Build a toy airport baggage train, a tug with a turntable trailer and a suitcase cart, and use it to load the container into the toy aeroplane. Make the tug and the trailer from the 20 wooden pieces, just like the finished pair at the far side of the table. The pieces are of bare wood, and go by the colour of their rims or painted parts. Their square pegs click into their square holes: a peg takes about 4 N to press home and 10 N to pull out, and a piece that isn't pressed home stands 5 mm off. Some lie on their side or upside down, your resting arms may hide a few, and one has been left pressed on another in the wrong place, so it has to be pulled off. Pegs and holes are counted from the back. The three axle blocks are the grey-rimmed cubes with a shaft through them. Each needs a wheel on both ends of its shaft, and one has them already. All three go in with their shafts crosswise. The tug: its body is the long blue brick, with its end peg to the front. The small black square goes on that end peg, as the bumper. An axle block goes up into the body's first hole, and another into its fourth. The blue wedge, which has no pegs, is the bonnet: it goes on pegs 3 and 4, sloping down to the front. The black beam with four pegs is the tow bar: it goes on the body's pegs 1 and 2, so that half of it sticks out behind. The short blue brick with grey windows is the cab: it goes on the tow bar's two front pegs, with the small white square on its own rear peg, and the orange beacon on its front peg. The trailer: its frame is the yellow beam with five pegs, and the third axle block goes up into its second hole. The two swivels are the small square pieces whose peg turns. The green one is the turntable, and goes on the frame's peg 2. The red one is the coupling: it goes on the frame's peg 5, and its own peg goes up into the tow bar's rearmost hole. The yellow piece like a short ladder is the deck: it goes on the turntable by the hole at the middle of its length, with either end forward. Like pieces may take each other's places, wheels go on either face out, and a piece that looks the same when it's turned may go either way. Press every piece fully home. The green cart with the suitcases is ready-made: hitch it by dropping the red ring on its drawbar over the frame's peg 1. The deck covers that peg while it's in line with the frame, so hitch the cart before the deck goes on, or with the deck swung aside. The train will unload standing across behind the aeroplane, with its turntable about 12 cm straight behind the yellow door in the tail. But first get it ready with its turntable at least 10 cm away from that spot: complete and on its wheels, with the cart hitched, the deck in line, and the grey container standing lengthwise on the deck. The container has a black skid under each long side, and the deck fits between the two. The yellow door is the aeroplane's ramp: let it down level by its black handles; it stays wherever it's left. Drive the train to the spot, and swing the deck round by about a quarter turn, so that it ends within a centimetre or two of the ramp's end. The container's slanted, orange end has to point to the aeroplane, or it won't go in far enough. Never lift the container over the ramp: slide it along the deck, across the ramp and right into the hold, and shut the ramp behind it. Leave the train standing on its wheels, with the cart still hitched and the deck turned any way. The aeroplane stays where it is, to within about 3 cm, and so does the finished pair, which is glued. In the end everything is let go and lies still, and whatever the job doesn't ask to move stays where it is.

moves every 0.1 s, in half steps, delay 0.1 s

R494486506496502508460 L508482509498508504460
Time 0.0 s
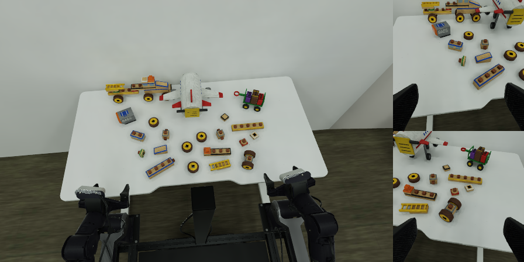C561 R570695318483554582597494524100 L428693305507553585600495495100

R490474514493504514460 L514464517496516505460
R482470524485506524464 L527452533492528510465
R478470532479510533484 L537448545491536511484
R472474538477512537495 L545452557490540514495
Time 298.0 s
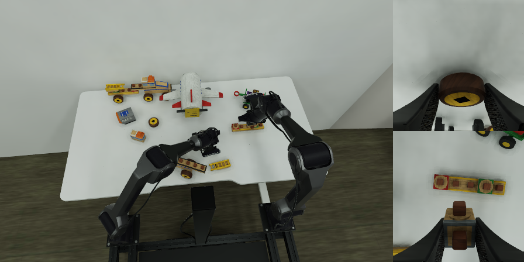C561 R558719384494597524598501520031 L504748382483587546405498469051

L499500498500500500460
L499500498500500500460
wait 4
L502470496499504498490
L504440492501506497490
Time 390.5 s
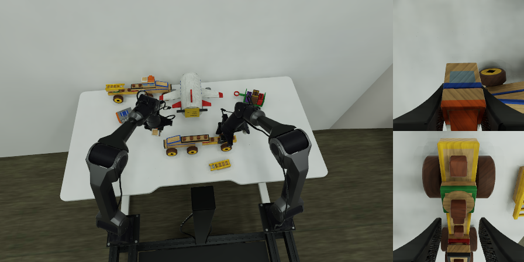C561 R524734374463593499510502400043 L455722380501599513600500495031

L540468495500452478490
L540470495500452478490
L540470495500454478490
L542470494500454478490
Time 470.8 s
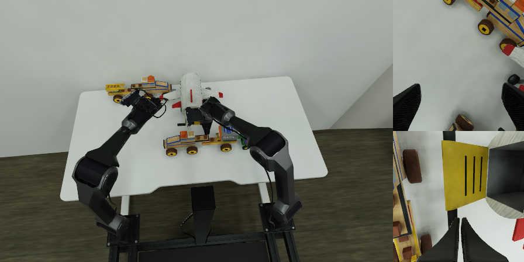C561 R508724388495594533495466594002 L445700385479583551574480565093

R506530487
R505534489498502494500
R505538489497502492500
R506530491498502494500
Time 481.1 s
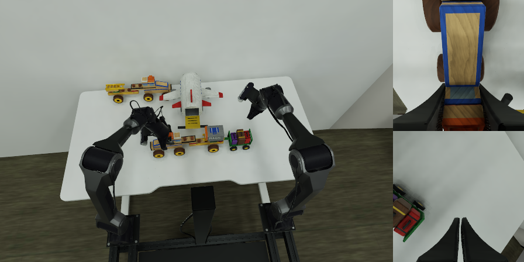C561 R562705393503592540561467572002 L467727368534594508488497599031

R499494498 L431502490
R499494498 L436502490499506503490
R499496498 L442502493499506503490
L450502493499506503490
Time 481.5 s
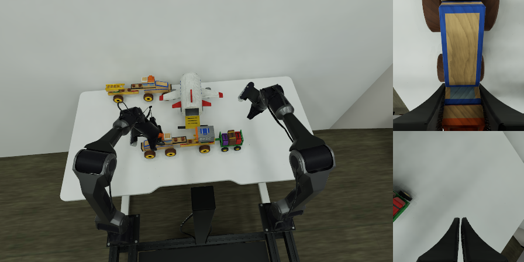C561 R562704393503591541562466571002 L459727367535594507489497599031

L465502494
L470502494
L471502495499502503490
L469502497
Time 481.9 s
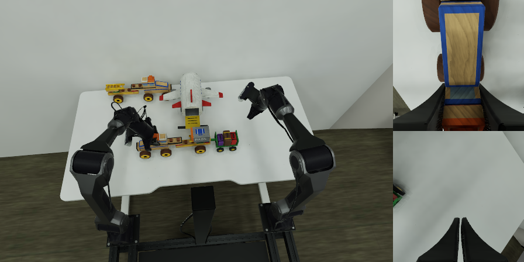C561 R562704393503591541562466571002 L454727367535594506491497600031

L472502497499504503490
L472502497
L472502497498504504490
L473502499
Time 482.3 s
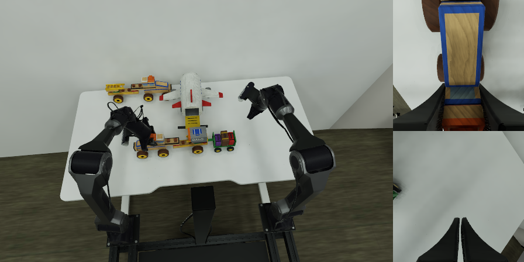C561 R562704393503591541562466571002 L451727367535593506492497600031

L477502498
L484502498
L487502499
L489502498
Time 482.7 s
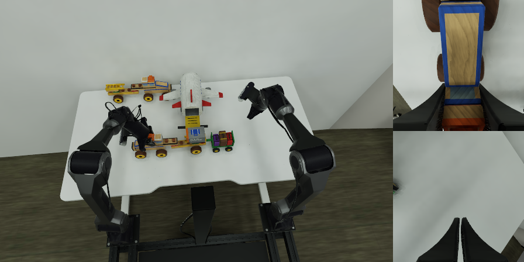C561 R562704393503591541562466571002 L449727367535594505493497600031

L489502498
L489502498
L490502499
L492502498
L494500499
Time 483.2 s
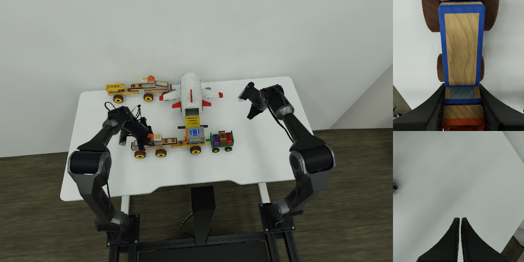C561 R562704393503591541562466571002 L448727367534594505494497600031

hold
hold
hold
hold
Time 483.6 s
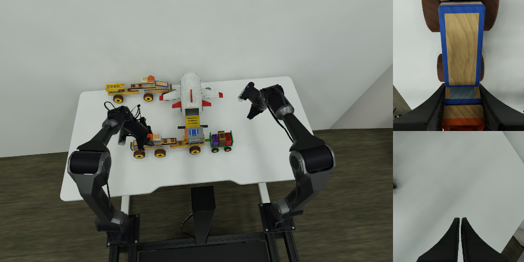C561 R562704393503591541562466571002 L448727367534594505494497600031

hold
L499500498
L497500499
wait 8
R474500493497490502500 L500500500500500500515
R451500487492480506500 L500500500500500500515
R429506480487470509540 L494484499500500500512
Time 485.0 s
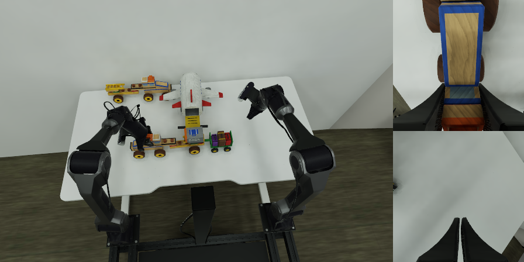C561 R561704392501591541561467572002 L447727367533594504494498600038

R417512476483464511540 L491466501
R437514481487472509540 L494464502
R436518480487472509536 L492454506
R430518477487468509523 L492444506506500498500
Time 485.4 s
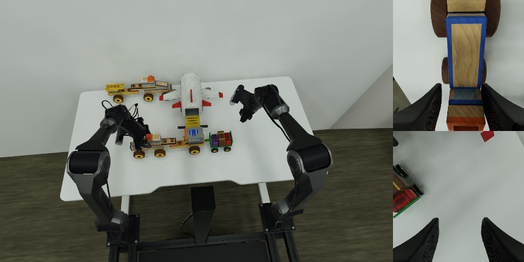C561 R550705389489593534550476583056 L445725366533594502494501600045

R440514482488472508508 L493450504506500498500
R434516476488470510500 L498464504506500498500
R427516474488468510500 L502478503506500498500
R440514478489472509500 L503482505506500498500
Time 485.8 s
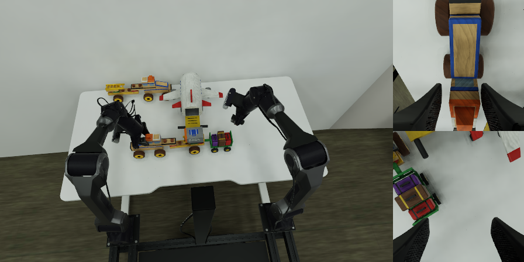C561 R540707386479594526539483591071 L444721366533594502494501600045

R435514474489470509500 L504482507506500498500
R430514470489466512500 L504486507
R443512475489472509500 L503490505
R435512471489470512500 L503494501
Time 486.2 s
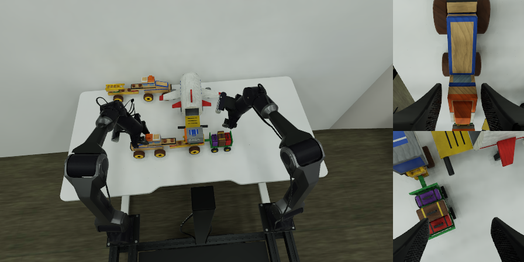C561 R529709382469594517525490596071 L444719366533594503494499600045

R427512466490466514500
R440510470492470513500
R441510469492472513500
R442510471493474512500
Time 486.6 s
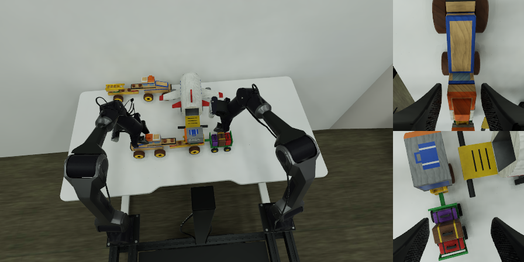C561 R519711377460591508510495599071 L444719367533594504493498600045

R445510472493474512500
R456508477494478509500
R463508481496482508500
R467508483494486506500
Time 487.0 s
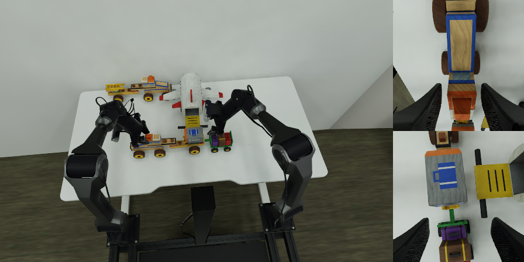C561 R512712374454589502500498600071 L444718367533594504493498600045

R471510485496488505500
R475510488496488505500
R478508488496490505500
R479508490498490504500
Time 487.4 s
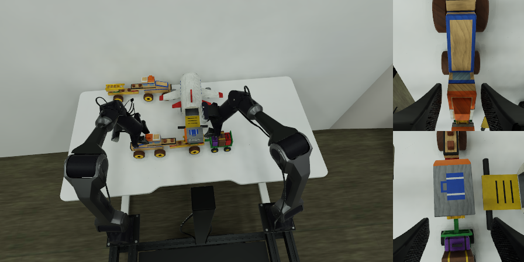C561 R508713372451587498495499600071 L444718367533594504493498600045

R479508490497490502500
R479510490497490502500
R486508493497492502500
R489504495498494501500
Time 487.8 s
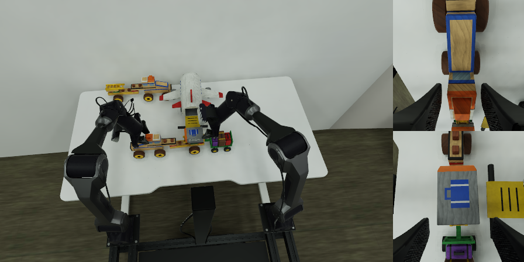C561 R506714371450587496491500600071 L444718367533594504493498600045

R493502497
R493502497
R496502498
R496502498
R496502498
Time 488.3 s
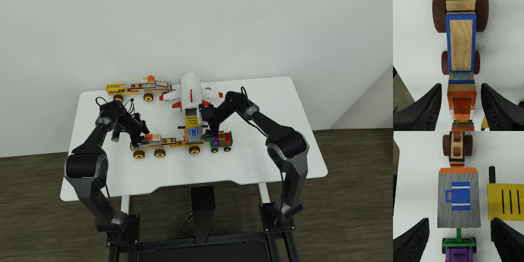C561 R505714371450586495490500600071 L444718367533594504493498600045

R498502497
R498502497
hold
hold
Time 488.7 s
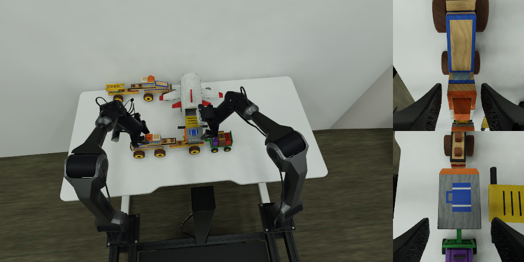C561 R505714370450586494489500599071 L444718367533594504493498600045

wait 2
R493514500
R487526499
R486532500
R491526501
R494524502
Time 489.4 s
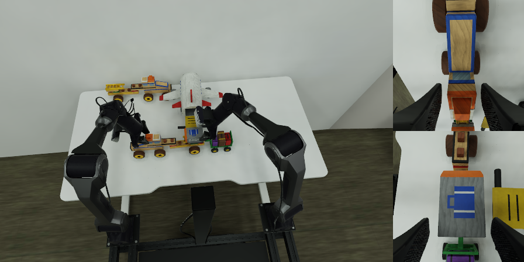C561 R503718370450586493488501599071 L444718367533594504493498600045

R493522500
R491524501
R493524500
R493524500500504500500
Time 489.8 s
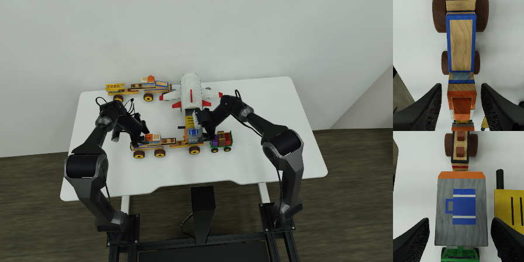C561 R501720370450586493488501599071 L444718367533594504493498600045

R493522500
R496518501
R498514501
R500510500
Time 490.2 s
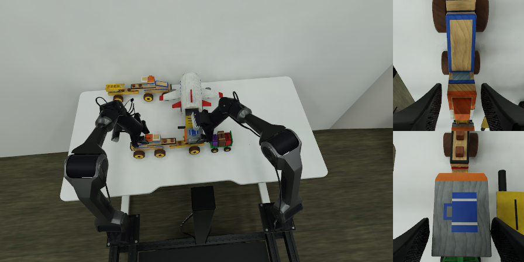C561 R500722370450586493489501599071 L444718367533594504493498600045

R503508501
R503508501
R503508501500502500460
R503506501500500500460
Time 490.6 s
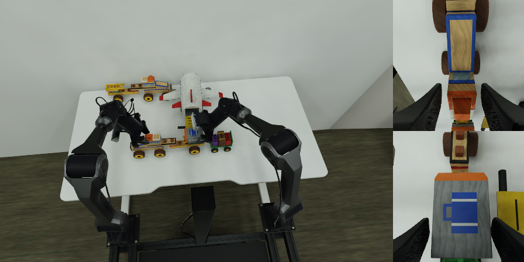C561 R500723369450586493489501599064 L444718367533594504493498600045

R503504501500500500460
R502502499500500500460
R502502499500500500460
R502502499500500500460
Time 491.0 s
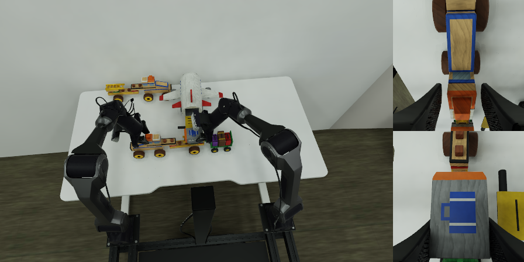C561 R500723370449586494489501599054 L444718367533594504493498600045

hold
hold
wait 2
R502500499500510500490
R501498497498520501490
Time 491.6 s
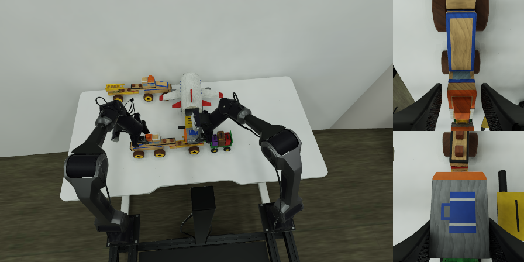C561 R500723369449586494489501599054 L444718367533594504493498600045

R501500497498530501490
R499500498498534501490
R499500498498536501490
R499500498498536501490
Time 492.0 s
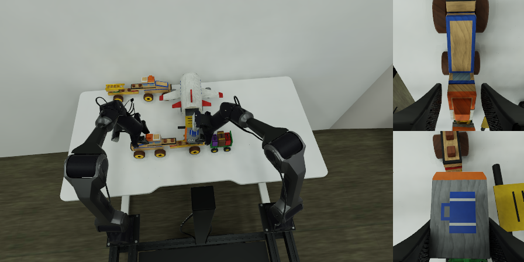C561 R500723369448586502505501600054 L444718367533594504493498600045

R496500498500534500490
R496500498500534500490
R496500498500534500490
R499500498498536501490
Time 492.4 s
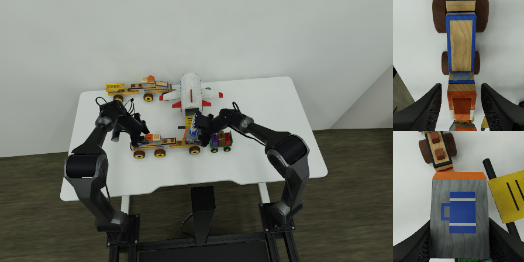C561 R499723368450585513526501597054 L444718367533594504493498600045

R499500498498536501490
R498500497498536501490
R498500497500536500490
R498500497500536500490
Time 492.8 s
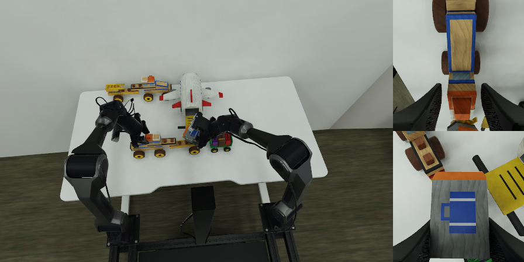C561 R499723368452585521543501590054 L444718367533594504493498600045

R498500497498534501490
R499500498498534501490
R499500498498532501490
R498500497498532501490
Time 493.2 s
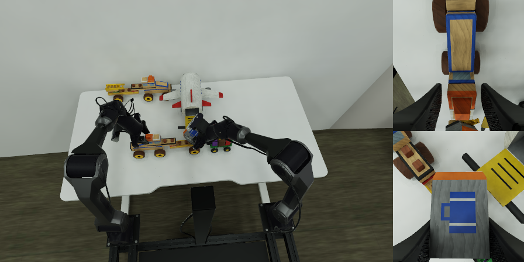C561 R498723367457585530559501581054 L444718367533594504493498600045

R498500497498532501490
R498502497497532499490
R501502497499532498490
R501502497499532498490
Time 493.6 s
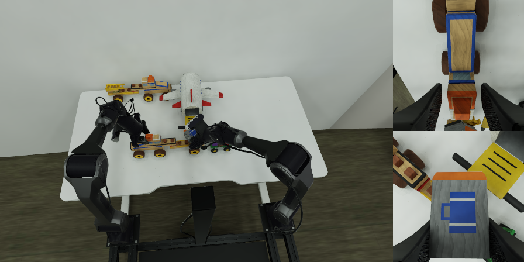C561 R498723367463585537572502569054 L444718367533594504493498600045

R501502497497534499490
R501502497497534499490
R499502498497536499490
R497502499499536498490
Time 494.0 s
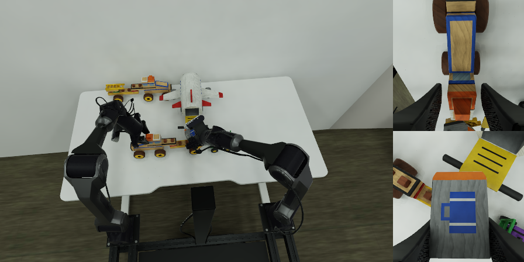C561 R497723366469585543583502555054 L444718367533594504493498600045

R497502499499538498490
R497500499499538498490
R497500499499538498490
R497500499499538498490
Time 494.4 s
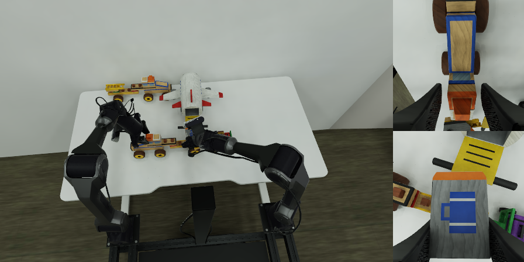C561 R496723366478585548592502538054 L444718367533594504493498600045

R497500499499538498490
R497500499499536498490
R497500499499536498490
R497500499500536500490
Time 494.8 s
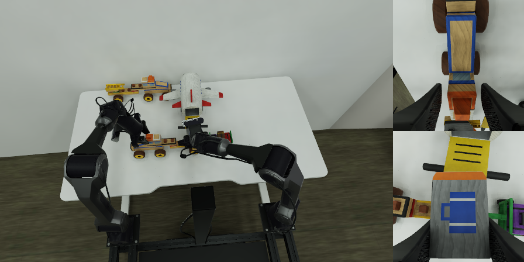C561 R496723366488585550598502520054 L444718367533594504493498600045

R497500499500526500490
R499500498500514500490
R500500500499506498515
R500500500499504498515
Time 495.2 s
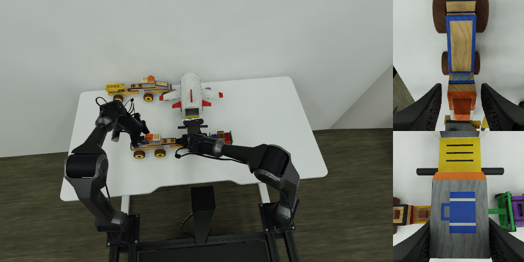C561 R495723366493585552600503508055 L444718367533594504493498600045

R500500500501504497512
R498494501
R495490503
R496490505
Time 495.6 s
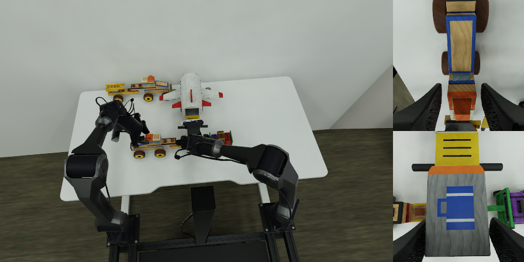C561 R496724365496586551600501507067 L444718367533594504493498600045

R498476494
R501462480
R502448470
R501438466
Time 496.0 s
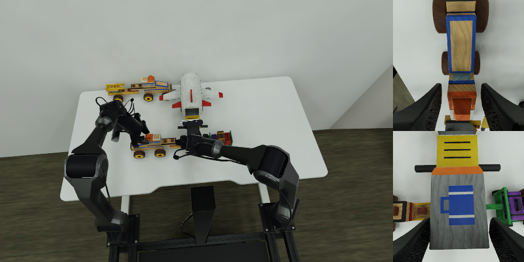C561 R496721364496586551600501506067 L444718367533594504493498600045

R502456477
R501476487
R501490494
R501492497
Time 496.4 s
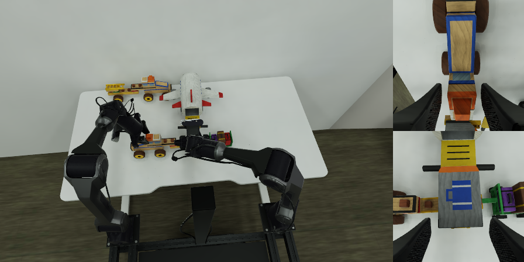C561 R495715361496585552600501506067 L444718367533594504493498600045

R502492499
R500492500
R500494500
R500496500
hold
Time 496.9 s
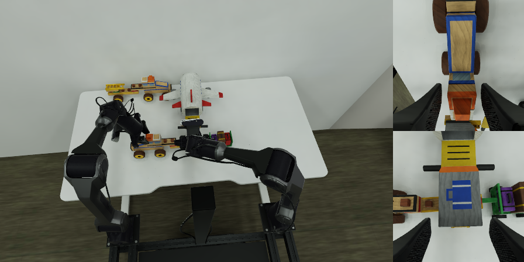C561 R495715360496586552600501506067 L444718367533594504493498600045

hold
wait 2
R502490482506500501500
R507480464513502501500
R509484448524504501500
